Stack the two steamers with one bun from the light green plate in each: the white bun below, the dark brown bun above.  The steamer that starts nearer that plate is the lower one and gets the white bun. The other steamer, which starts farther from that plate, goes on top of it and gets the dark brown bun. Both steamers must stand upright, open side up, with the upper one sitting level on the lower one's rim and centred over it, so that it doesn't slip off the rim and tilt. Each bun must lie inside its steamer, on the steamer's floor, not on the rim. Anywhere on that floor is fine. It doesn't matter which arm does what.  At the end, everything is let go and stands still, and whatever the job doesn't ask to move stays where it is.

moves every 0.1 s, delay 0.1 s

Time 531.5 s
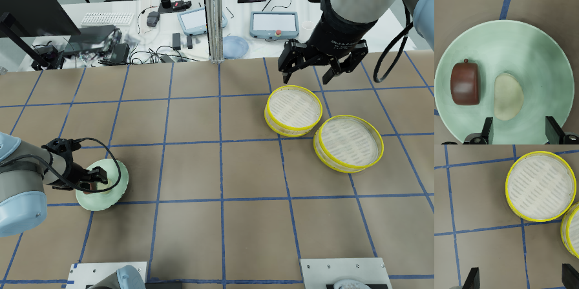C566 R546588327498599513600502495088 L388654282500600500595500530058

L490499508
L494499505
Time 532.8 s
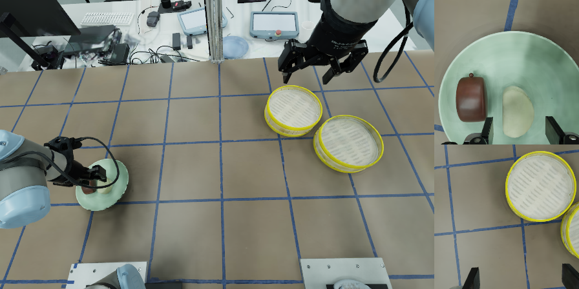C566 R546588327498599513600502495088 L384659284500600500596500527058

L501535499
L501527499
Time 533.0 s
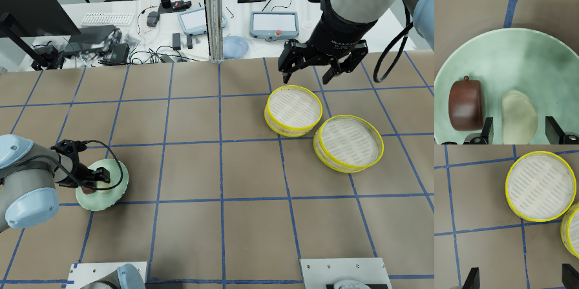C566 R546588327498599513600502495088 L384665284500600500596500526058

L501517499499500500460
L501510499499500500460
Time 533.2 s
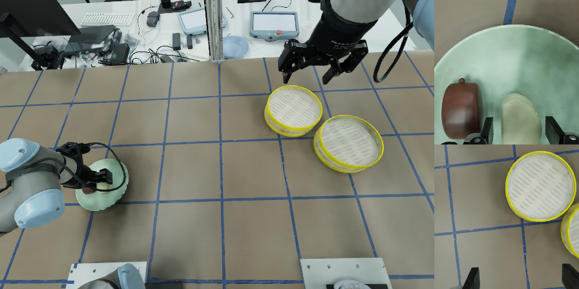C566 R546588327498599513600502495088 L384668284500600500596500526058

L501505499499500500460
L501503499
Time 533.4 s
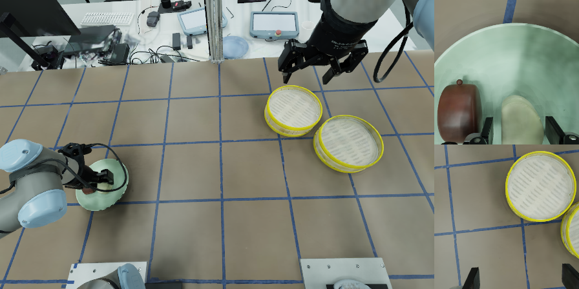C566 R546588327498599513600502495088 L384669284500600500596500526054

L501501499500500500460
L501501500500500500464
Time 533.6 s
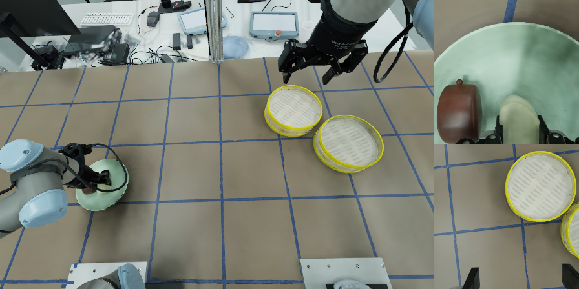C566 R546588327498599513600502495088 L384670284500600499596500526034

L501501500500500500467
L501501500500500500467
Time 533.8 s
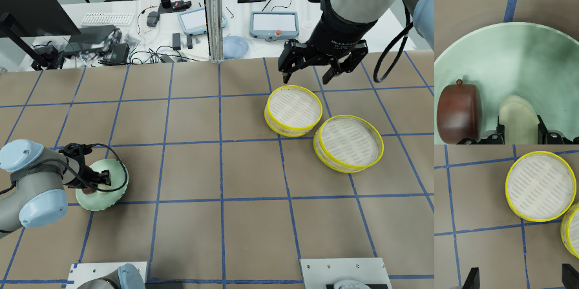C566 R546588327498599513600502495088 L384670284500600500596500526033

L501501499500500500467
L502501499
L502500499
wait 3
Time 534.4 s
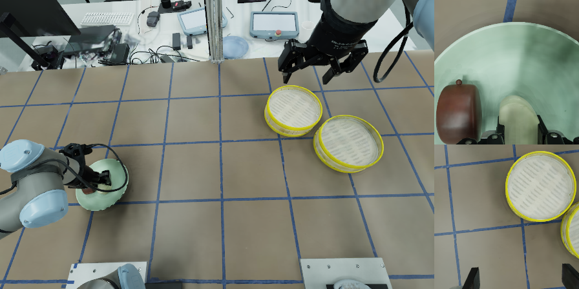C566 R546588327498599513600502495088 L384670284500600500596500526033

R508504500 L501490499
R516508499 L501481499
R534518498499500500500 L504459501
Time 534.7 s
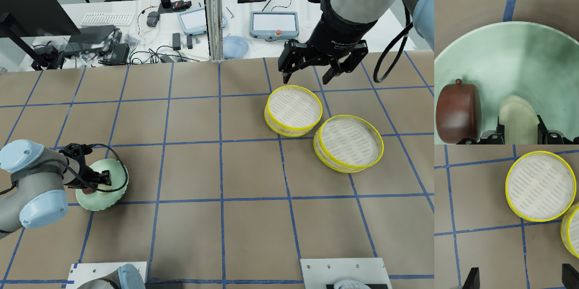C566 R546588327498599513600502495088 L385669284500600499596500526033

R550525497 L507440504
R568535497497500500487 L531434513502504499490
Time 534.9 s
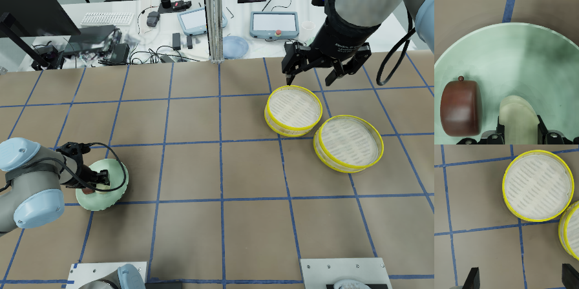C566 R550590327498599512600502495088 L385665284500600499596500526033

R582542496497500500487 L554434522503508499490
R592547495496500500477 L577449530505513499490
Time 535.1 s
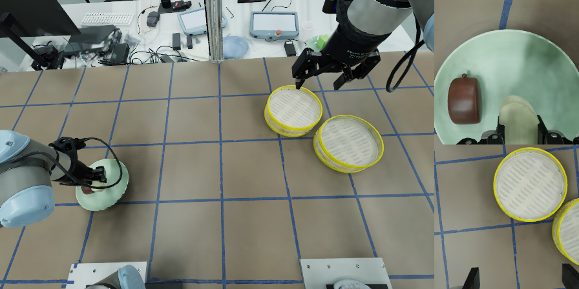C566 R557594327498599511600502495088 L387658285500600500597500525033

R597550495497500499477 L594464537506516499490
R600551494497500499474 L604477540506518498490
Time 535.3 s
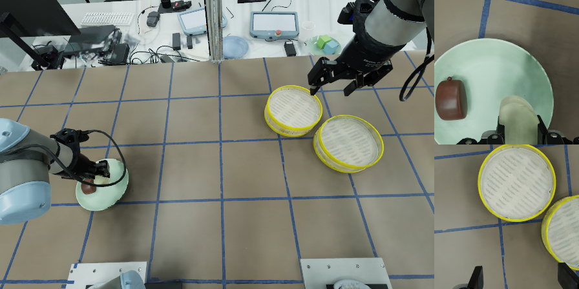C566 R568599326498600510600502495078 L396651289501600501598499521033

R601552494497500499481 L610486542506518498490
R602552493496500500476 L613492543506519498490
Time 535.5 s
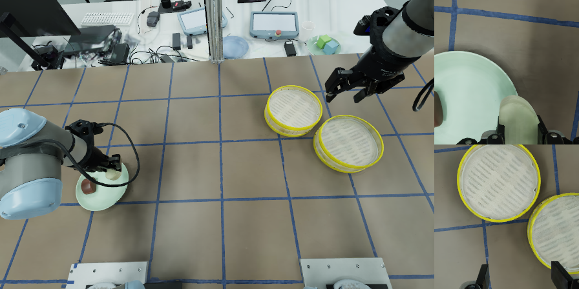C566 R580606326499600508600501495067 L408648294501600504599498513033

R602554493496500500480 L614495544507519498490
R602554493496500500476 L615496544507519498490
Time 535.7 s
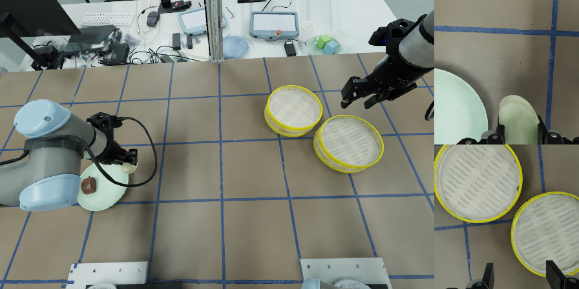C566 R592612325499600507600501495058 L421646299502600506600497506033

R602554494496500500480 L616496544507519498490
R600555494496500500479 L616497544507519498490
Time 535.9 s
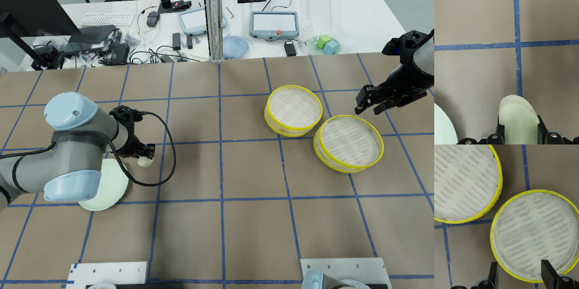C566 R605618325499600505600501495048 L435646304504600509600497497033

R599556494496499500485 L616497544507519498490
R589556494497499499490 L616497544507519498490
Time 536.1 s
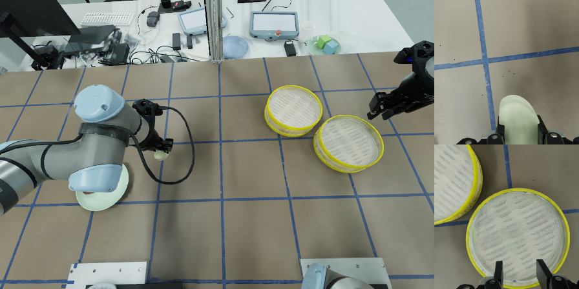C566 R617625324499600504600501495038 L448645310505599511599496489033

R580556494497500499494 L616497544507519498490
R563552495 L616497544507519498490
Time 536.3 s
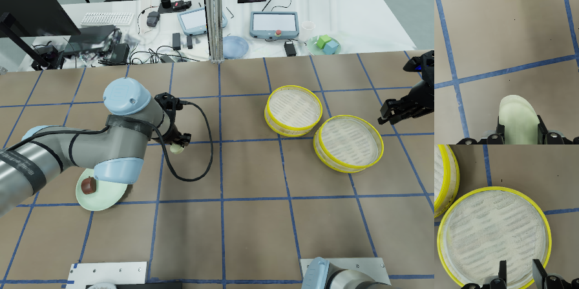C566 R628631324499600502600501496031 L462645315507599514598496481033

R549549496 L616497544507519498490
R533539497 L616497543507519499490
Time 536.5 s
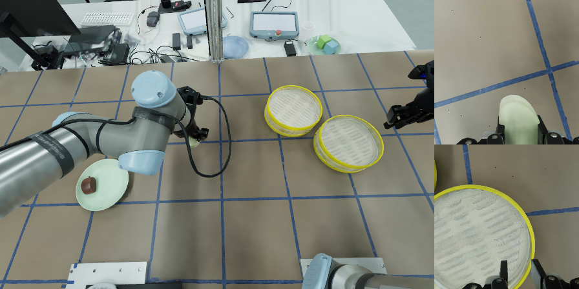C566 R636638323500600501600500496030 L476644321509598516596496473033

R521531498 L616498543507519499490
R512521499 L615498543507519499490
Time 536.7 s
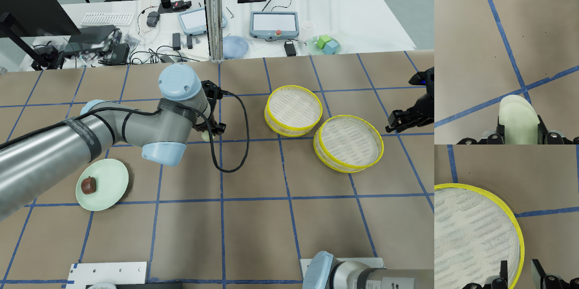C566 R641643323500600501600500496030 L490644326511598518594496466033

R507513499 L615498543507520499490
R503507499 L615498543506520498490
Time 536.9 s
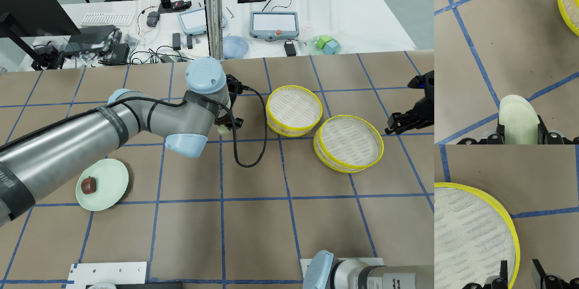C566 R642646323500600501600500496030 L503644332513597520591497458033

R502504499 L615498543506520498490
R501502499 L615498543506519498490
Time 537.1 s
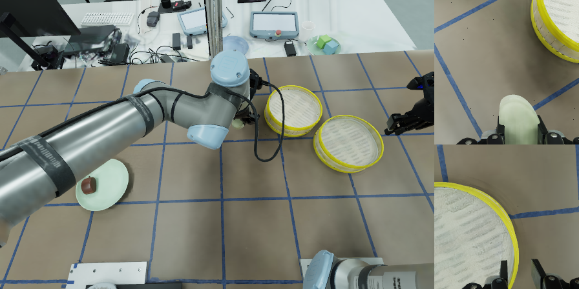C566 R643647323500600501600500496030 L517643337515596522587498451033

L615499543506519498490
L611508541505514499490
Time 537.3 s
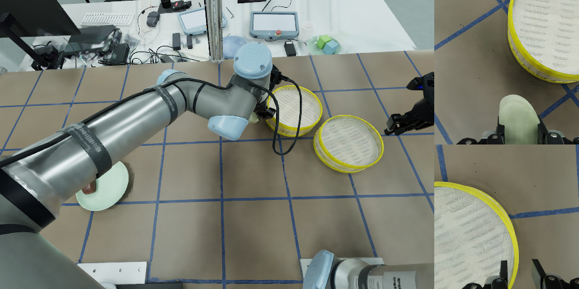C566 R643647323500600501600500496030 L531643343518596523583498444033

L608516540503509499490
L587534532502505500490
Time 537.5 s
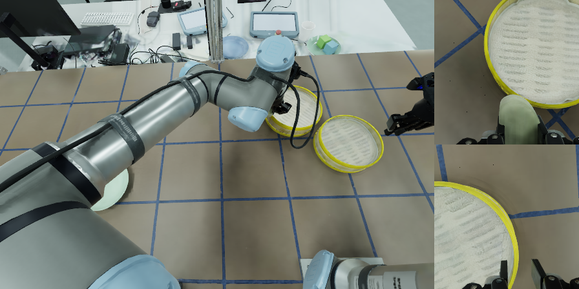C566 R643647323500600501600500496030 L545643348520595524579499438033

L566548524
L542553515
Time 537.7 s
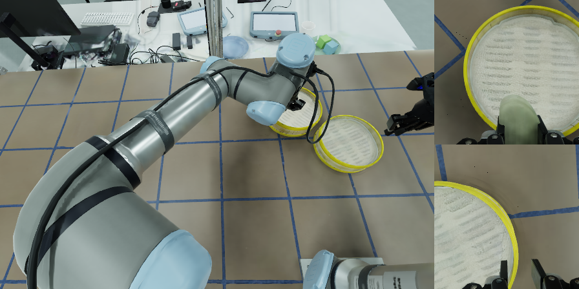C566 R643647322500600501600500495030 L556646352521595524577499436033

L524553508
L513544504
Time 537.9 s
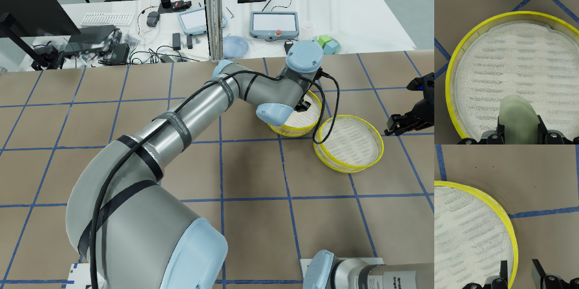C566 R643647322500600501600500495030 L562652354521595524577500436033

L506534502
L503523501
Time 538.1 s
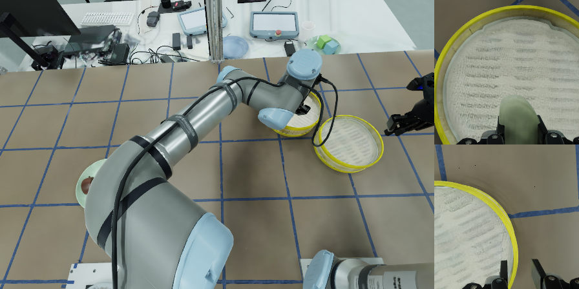C566 R643647322500600501600500495030 L564658355520595524577500436033

L501514501
L501509500
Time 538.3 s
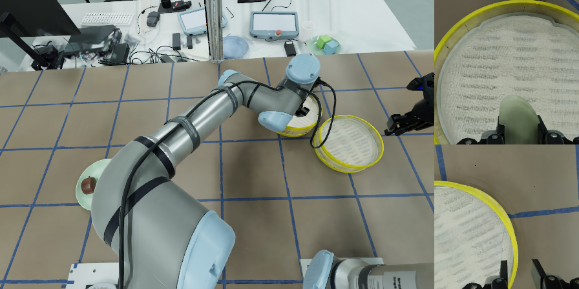C566 R643647322500600501600500495030 L564661355521595524577500436033

L500506500
L500503500
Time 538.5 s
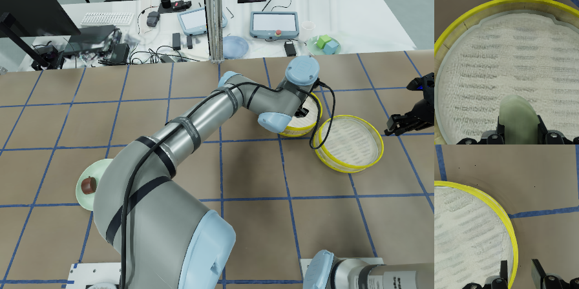C566 R643647322500600501600500495030 L564662355521595524577500436033

hold
hold
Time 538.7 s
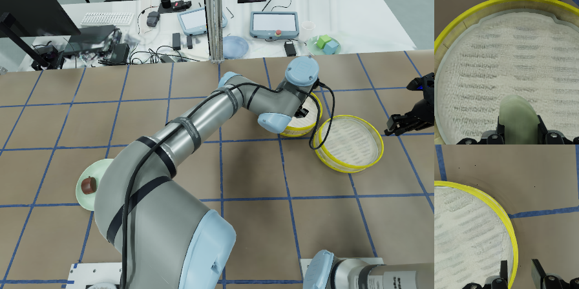C566 R643647322500600501600500495030 L564662355521595524577500436033

hold
R500508500499499500500 L500500500500500500523
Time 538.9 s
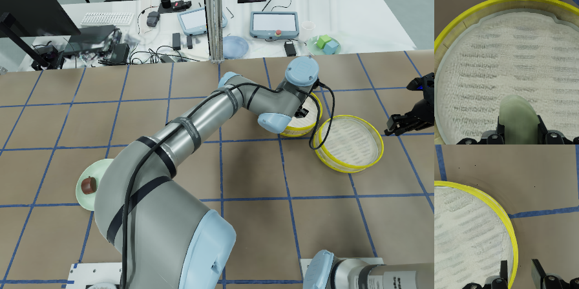C566 R643647322500600501600500495030 L564662355521595524577500436033

R499515499 L500500500500500500523
R499529499 L500499500500500500523
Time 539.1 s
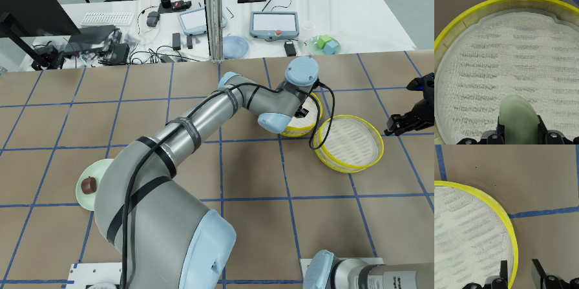C566 R643648322500600501600500496030 L564662355521595524577500436033

R498542498 L500499500500500500523
R499546499 L500490500500500500523
